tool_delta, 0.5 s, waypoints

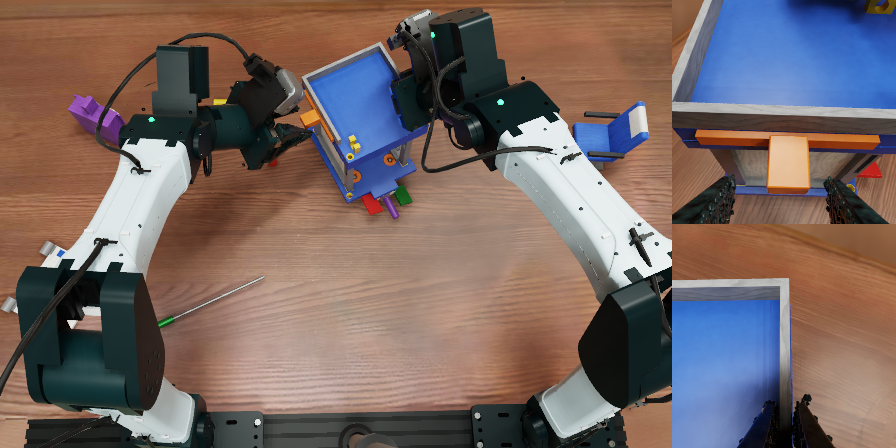R 97 683 442, -32 71 62, 89 0 46, 5. L -52 705 394, 76 53 37, 45 -3 -89, 39. Camera 899, 0 95 33, 100 0 0

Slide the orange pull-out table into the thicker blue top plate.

R500500500500500500497 L511502468501503505501
